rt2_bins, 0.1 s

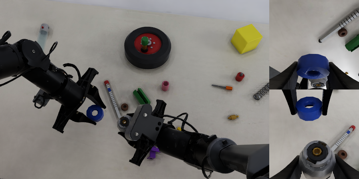R 258 -10 76, 32 76 -57, 94 -29 15, 44. L 268 75 110, -5 -53 -85, 93 -33 15, 41. Camera 10 -61 722, 48 7 -87, 14 -99 0

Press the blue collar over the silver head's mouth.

0 128 128 128 128 128 128 255 124 117 135 125 128 126 255
